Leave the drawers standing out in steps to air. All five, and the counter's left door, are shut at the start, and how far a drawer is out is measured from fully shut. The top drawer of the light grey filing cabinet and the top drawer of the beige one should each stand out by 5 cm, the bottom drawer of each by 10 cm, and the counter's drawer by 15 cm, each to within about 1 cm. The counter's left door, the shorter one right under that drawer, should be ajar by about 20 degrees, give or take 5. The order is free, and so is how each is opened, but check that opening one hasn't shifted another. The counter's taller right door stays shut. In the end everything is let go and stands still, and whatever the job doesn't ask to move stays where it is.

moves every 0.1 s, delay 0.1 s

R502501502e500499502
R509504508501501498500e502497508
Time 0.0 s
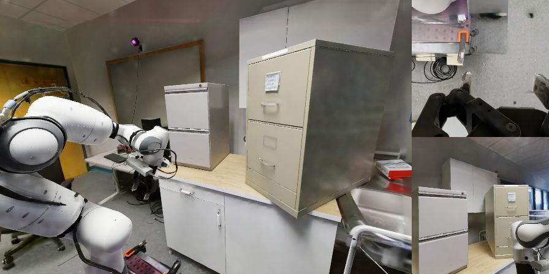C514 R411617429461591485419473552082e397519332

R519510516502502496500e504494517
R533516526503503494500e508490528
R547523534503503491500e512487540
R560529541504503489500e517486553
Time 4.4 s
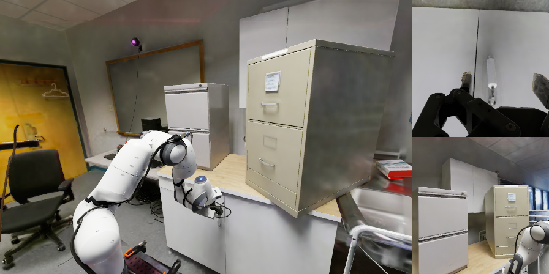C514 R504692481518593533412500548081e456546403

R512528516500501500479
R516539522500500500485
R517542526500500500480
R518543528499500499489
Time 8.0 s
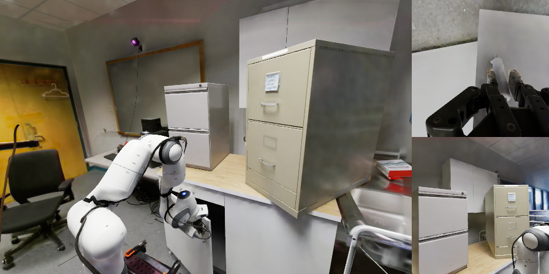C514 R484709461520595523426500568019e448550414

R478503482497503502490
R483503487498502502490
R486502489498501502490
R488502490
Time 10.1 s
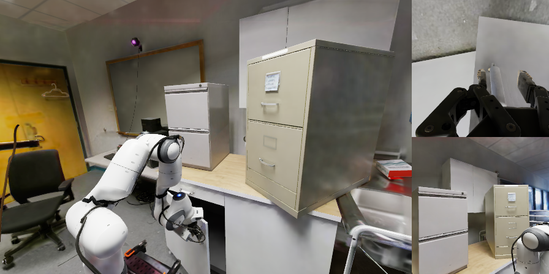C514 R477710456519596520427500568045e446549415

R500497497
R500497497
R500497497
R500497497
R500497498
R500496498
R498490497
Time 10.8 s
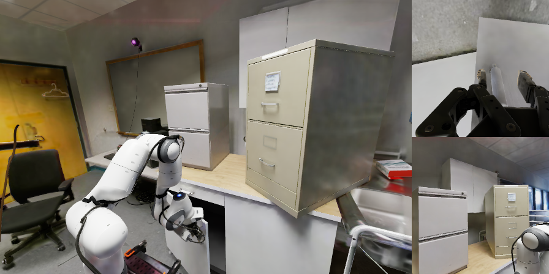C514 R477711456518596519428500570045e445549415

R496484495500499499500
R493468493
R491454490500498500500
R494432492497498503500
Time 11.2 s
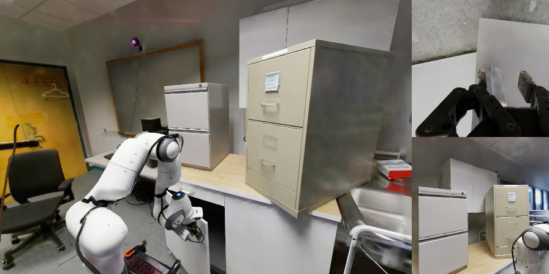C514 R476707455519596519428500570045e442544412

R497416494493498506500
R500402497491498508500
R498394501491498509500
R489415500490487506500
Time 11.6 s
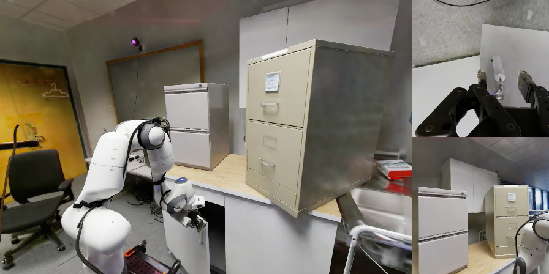C514 R478685454512599510428502569045e431529400

R485440498489477503500
R487468494487467499500
R493486492485460497500
R497494494484455495500
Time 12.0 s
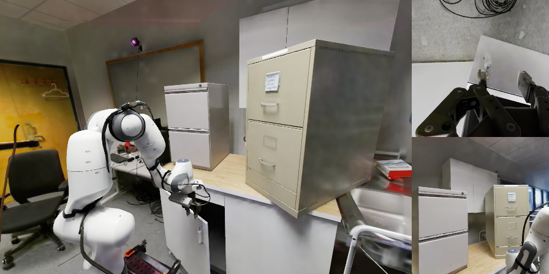C514 R471670453507600500412506547045e422519387

R500496497484453495500
R501495500485453495500
R502494503485452495500
R503494505485452495500
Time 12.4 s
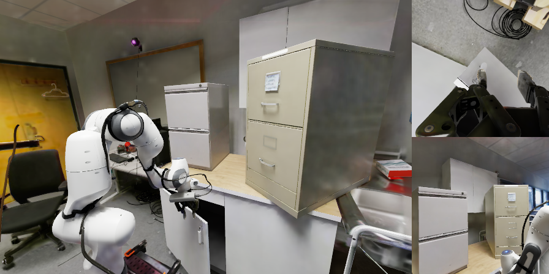C514 R469670450513598489401514501045e420519386

R504495507485452494500
R506495509484452494500
R507496511483452493500
R510496514483452492500
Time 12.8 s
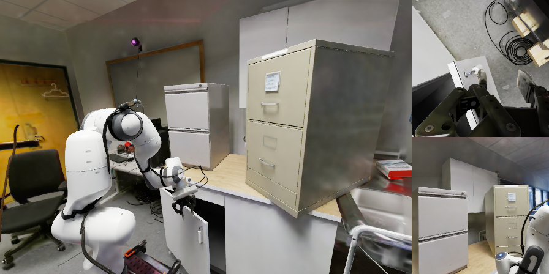C514 R468669450523596483410515459045e419519387

R512497517482453492500
R513498520482453492500
R514498522482453492500
R514498524482453492500
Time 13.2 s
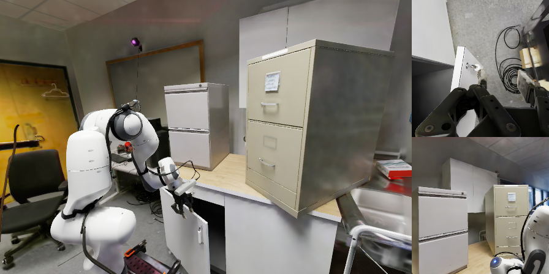C514 R469667453540590481443508418045e418520390

R514498524482452492500
R512498526482452492500
R511499527481453492500
R508498534481454490500
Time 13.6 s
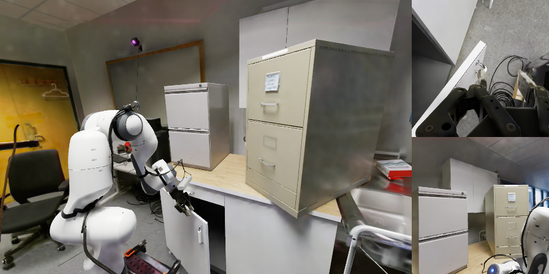C514 R472667458554583487486494401045e416521393

R506498540480454489500
R503499545480454488500
R501500547480454488500
R499501547480454488500
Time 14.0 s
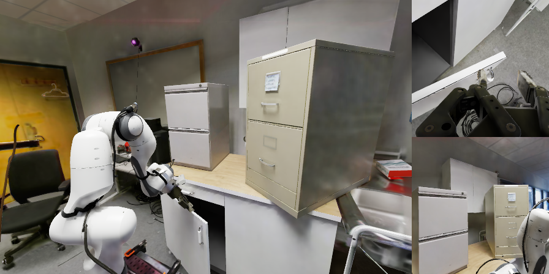C514 R473665466565576497523477406045e415523396

R497502546480454488500
R493502547480454487500
R490503549480455487500
R484503551479455486500
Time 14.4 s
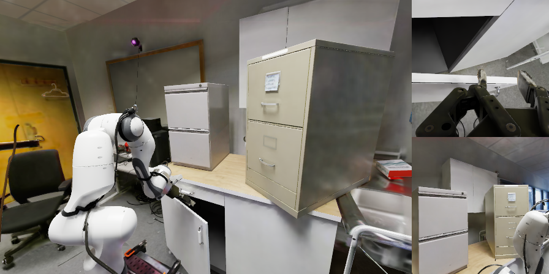C514 R472664477572568514556455430045e414525400

R479504553479455485500
R475505552480455484500
R472506550480455484500
R468507548480456482500
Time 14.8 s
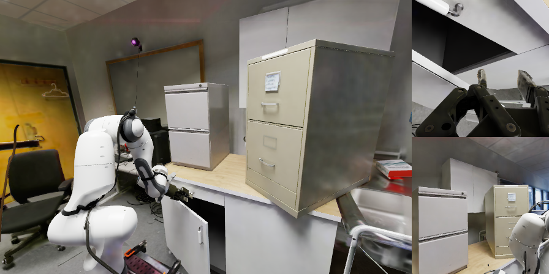C514 R465663492572559536569432474045e411527404

R464507548480457481500
R459508546480457480500
R456508545480457480500
R462509537483463482500
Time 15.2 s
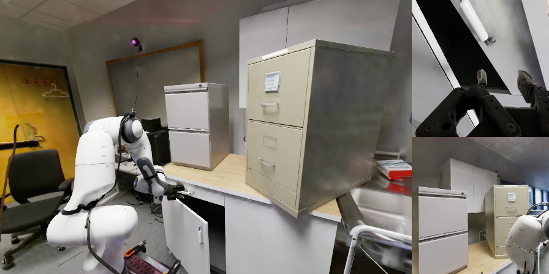C514 R456662504566554553559420509045e409528406

R468510530485469485500
R477511521488477490500
R482512515490483493500
R486512510492487496500
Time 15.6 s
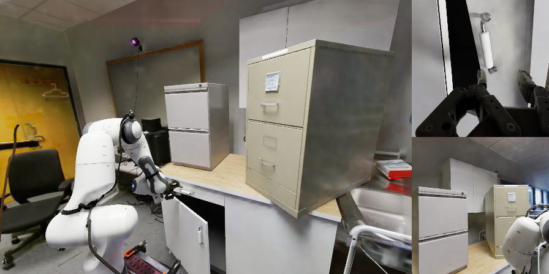C514 R449661512558550564540414532045e407530408

R487513507493489498500
R489514504494492499500
R491514502494493500500
R491514502494494501500
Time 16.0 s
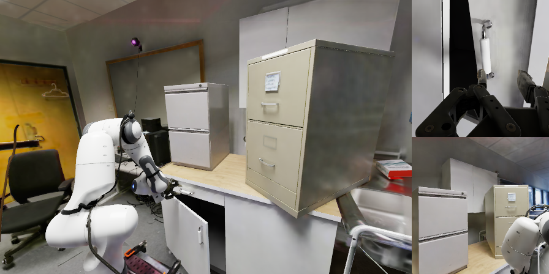C514 R447660514557549566535413535045e406530409

R492514502495495501500
R492514501495495501500
R492514501495495502500
R492514501495495502500
R492514501495495502500
R492514501495495502500
R492514500495495502500
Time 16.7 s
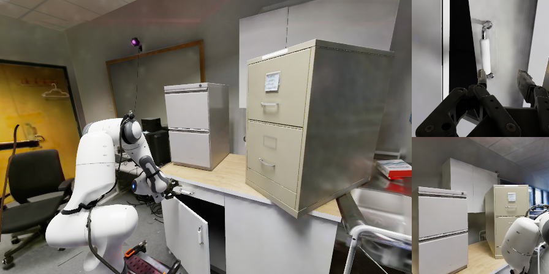C514 R447661514556550566534413536045e406530409

R494512500495496501500
R498509500497497501500
R499506500497498500500
R499505500
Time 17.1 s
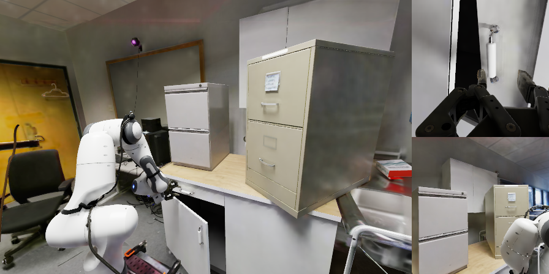C514 R445663514554552566533414539045e406531409

R500505500
R500505500
R500505499
R499505499
R499505499
R499505499
R499505499
R499504499
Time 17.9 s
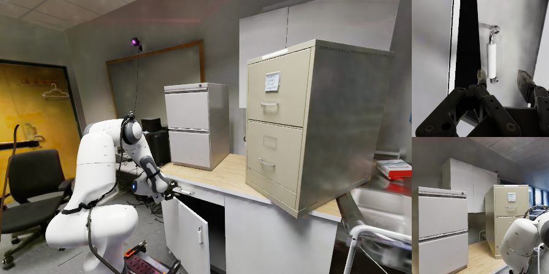C514 R445663514554552566533414540045e406531410

R500504499
R501502499
R502502499
R502502499
R501501500
R501501500
hold
hold
R501502499
R501502499
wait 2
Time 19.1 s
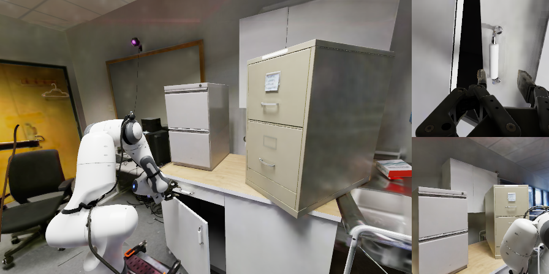C514 R445664514553553566533415541045e406532410

hold
R504504504
R507508509
R512515517
R516522524
R518525527
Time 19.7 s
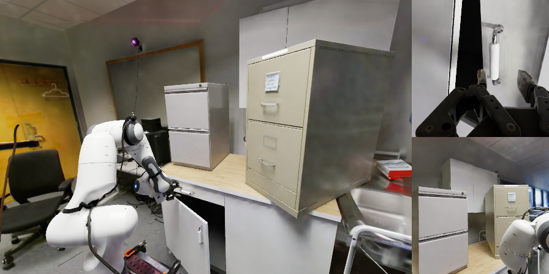C514 R447666516554553565533415542045e407533412

R518526528
R513522523
R508517519
R503511514
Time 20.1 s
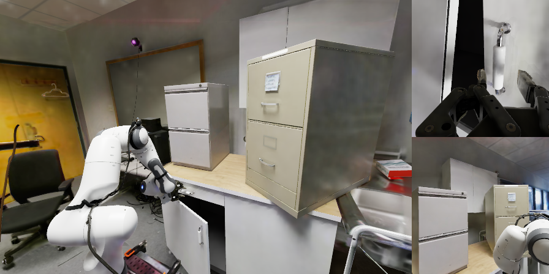C514 R453672523554553565532415543045e409540419

R500507510502500502500
R499503507502500502500
R498502504502500502500
R498501502502500502460
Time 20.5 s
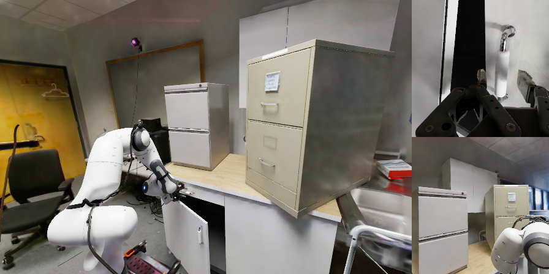C514 R455674525554553565532416543045e410543421

R497501502502500502460
R497501501502500502460
R497501501502500502467
R497501501502500502476
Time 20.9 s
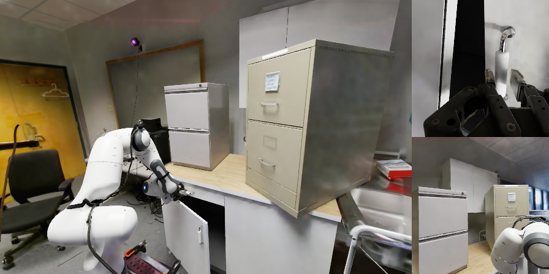C514 R455674526554553565532416543022e410543421

R498500501502500502480
R498500501502500502480
R498500501502500502480
R498500501
R498500501
R498500501
R498500501
R496500498
R494500495
R489500486
R485500478
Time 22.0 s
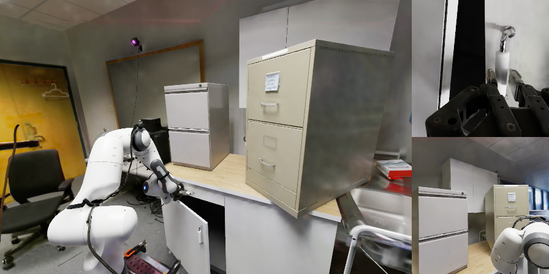C514 R455674526554553565532415543020e410542421

R478500465502501502490
R471500453502501502490
R465500442502501502490
R461500436502502503490
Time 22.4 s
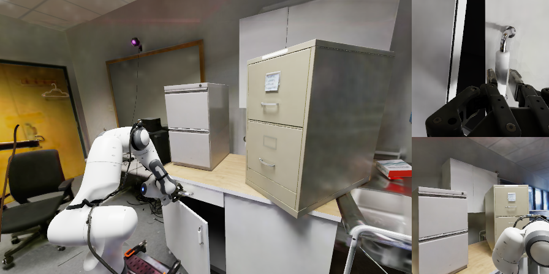C514 R451674520554553566530415543019e409540419

R459500433502502503490
R459500432502502503490
R462500438502502504490
R466500444502502504490
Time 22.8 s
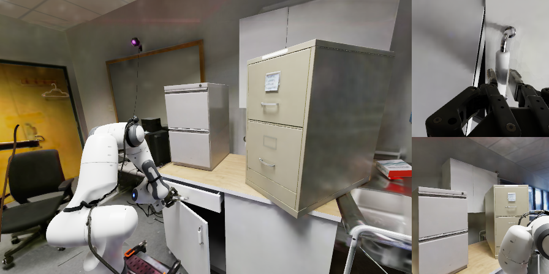C514 R445674508554552566530415543019e406535414

R472500455501502504490
R476500463501502504490
R481500471502502504490
R484500477502503504490
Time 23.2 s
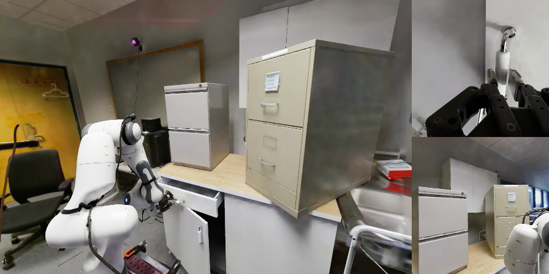C514 R439674498553553566530415544019e405531410

R486500481502503503490
R487500483502503504490
R488500484502503503490
R488500485502503503490
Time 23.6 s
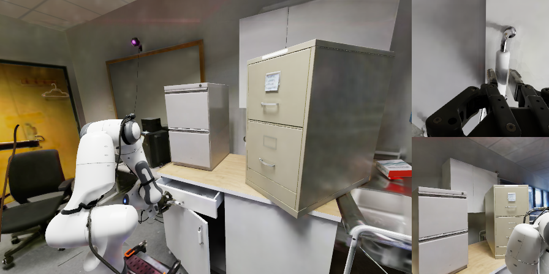C514 R439674497553553566530415544019e404531409

R488500485502503503490
R488500485502503503490
R488500485502503504490
R488500485502503503490
R489500486502503504490
R491500489502503503490
R492500491502503503490
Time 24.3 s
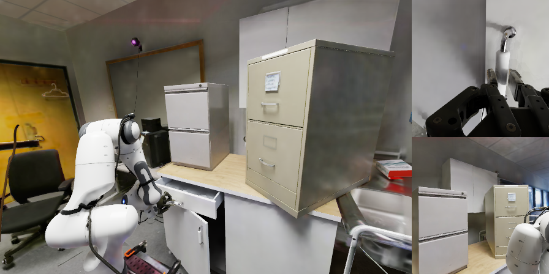C514 R438674495553553566530415544019e404530409

R492500492502503503490
R492500492502503503490
R492500492502503503490
R492500492502503503490
R492500492502503503490
R492500492502503503490
R492500492502503503490
R492500492502503503490
R492500492502503503490
R492500492502503503490
R492500492502503503490
R492500492502503503490
R492500492502503503490
R492500492502503503490
R492500492502503503490
R492500492502503503490
R492500492502503503490
R492500492502503503490
R492500492502503503490
R492500492502503503490
R492500492502503503490
R492500492502503503490
R492500492502503503490
R492500492502503503490
R492500492502503503490
R492500492502503503490
R492500492502503503490
R492500492502503503490
R492500492502503503490
R492500492502503503490
R492500492502503503490
R492500492502503503490
R492500491502503503490
R491500490502503503490
R491500489502503503490
R491500489502503503490
R491500490502503503490
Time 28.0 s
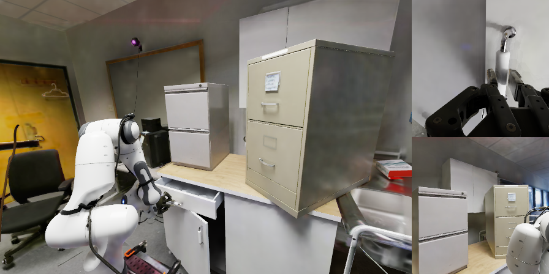C514 R438674495553553566530415544019e404530408

R492500491502502503490
R492500491502502503490
R492500491502502503490
R492500492502502503490
R492500492502502503490
R492500492502502503490
R492500492502502503490
R492500492502502503490
R493500492502502503490
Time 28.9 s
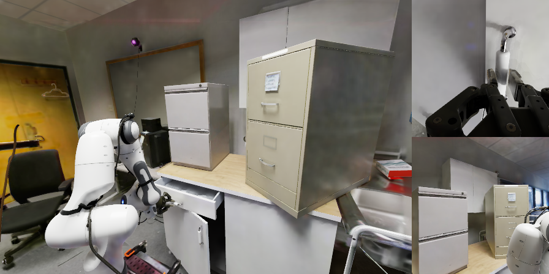C514 R437674494553553566530415544019e404530408

R494500494502502503490
R495500497502502503490
R496500498502502503490
R496500499502502503490
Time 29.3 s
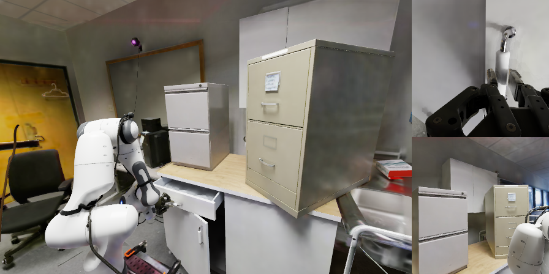C514 R436674493553553566530415543019e403530408

R496500499502502503490
R496500499502502503490
R496500499502502503490
R496500499502502503490
R497500499501502502490
R497500499
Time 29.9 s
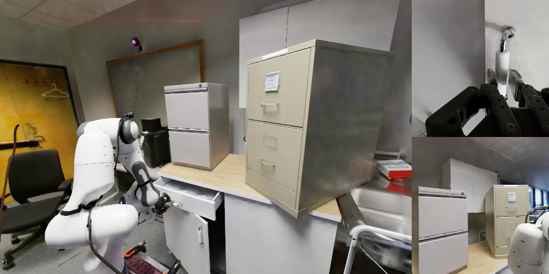C514 R436674492553553566531415543020e403530407

R497500500
R497500500
R497500500
R497500500501501502521
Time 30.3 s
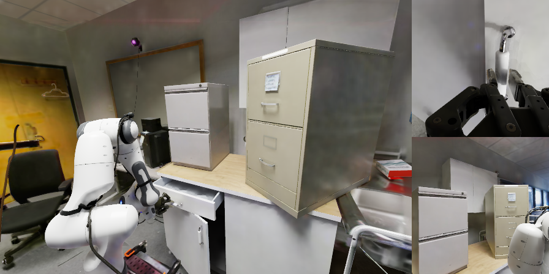C514 R436674492554553566532415542020e403530407

R497500500501501502521
R497500500501501502521
R501498502500500499514
R507495504499499497506
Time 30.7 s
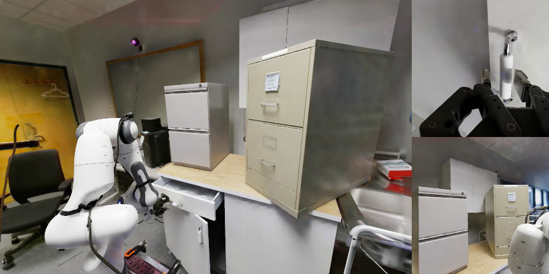C514 R433675491552554566536416541041e403530407

R510495504499499497500
R510495505499499497500
R510495504499499497500
R510495505499499497500
R510495505499499497500
R510495505499499497500
R510495504499499497500
R506490500499499497500
R502486496499499497500
R495473489500499497505
R489461482500499497505
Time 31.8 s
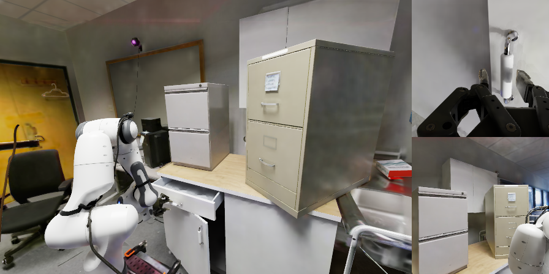C514 R433675491552554566536416541041e403529406

R492436486503499494512
R498416493507499491509
R506400500510499488516
R511394503511499486509
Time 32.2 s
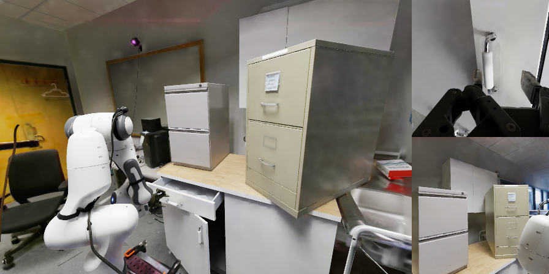C514 R429661488554551568534414537055e403522395

R512394509511499486517
R511397515512500486510
R509402526515498484510
R508407535518497482500
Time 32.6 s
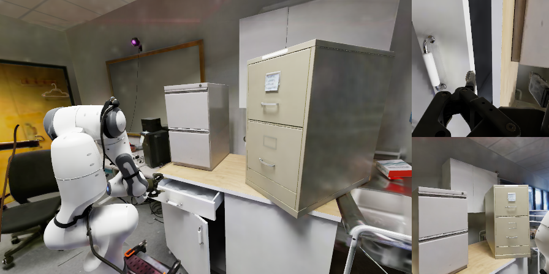C514 R430633493557536574525407526073e407515376

R506417547520495481500
R503423559521494481500
R501428568521493482500
R499433574522494483500
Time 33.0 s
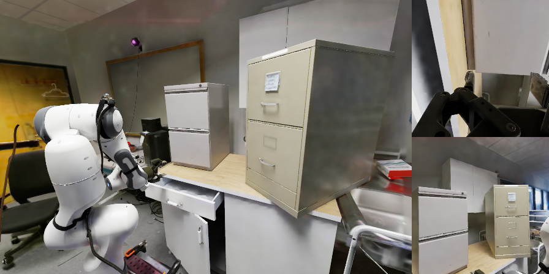C514 R430608505557511581510401507075e407514371

R498437577522494483500
R497440580522494483500
R496442581522493483505
R496442582522493483505
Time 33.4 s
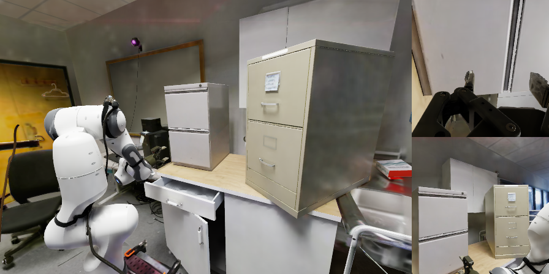C514 R428587523552484584496401484075e406516380

R498443582522493483506
R499443582522494483500
R509447583517496486500
R517450585512497490500
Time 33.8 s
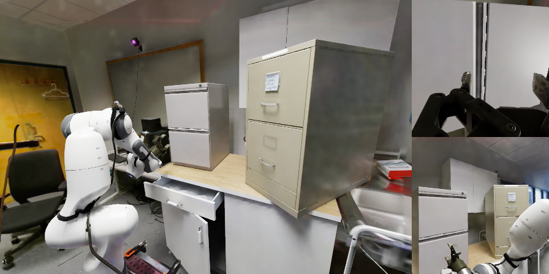C514 R427569543543460581484408463081e404522394

R521460575507498493500
R521469565504498495500
R516480550501499495500
R511488539500499496500e497520526
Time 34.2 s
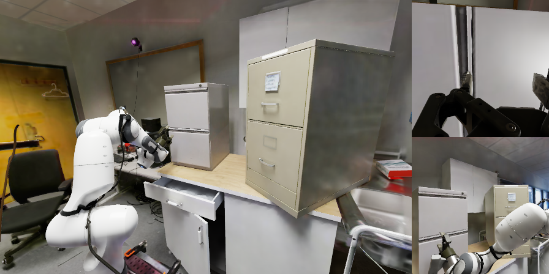C514 R432556561540452578481412455081e405528405

R506495529500499495500e495516520
R503497523500499495500
R500500517500499496500
R499501514500499496500
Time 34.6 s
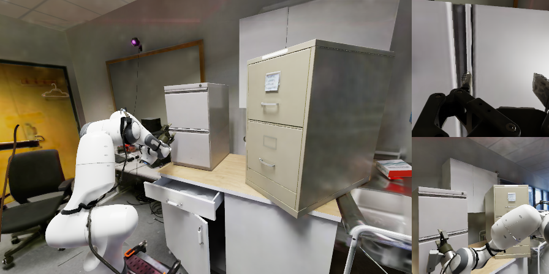C514 R435553567540451578481413455081e405531409

R499502512499499497500
R499502511499499497500
R499502510500499497500
R500501509500500497500
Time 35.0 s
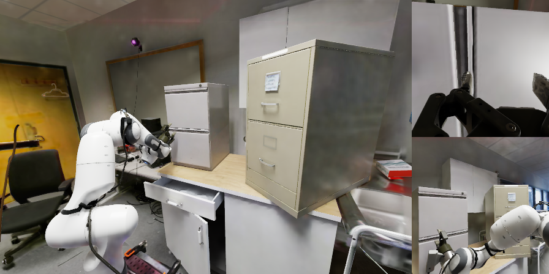C514 R435553568539451578481413455081e404531410

R500502509500500496500
R500502509500500496500
R500502509500500496500
R500501509500500496500
R500501509500500496500
R499501508500500497500
R499501507500499497500
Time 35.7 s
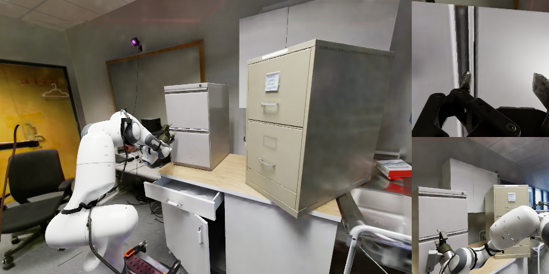C514 R435554569539451578480413455081e404532410

R499500506500499497500
R499500505
R499500505
R498500505
R498500505
R498500505
R499500505
R499500504
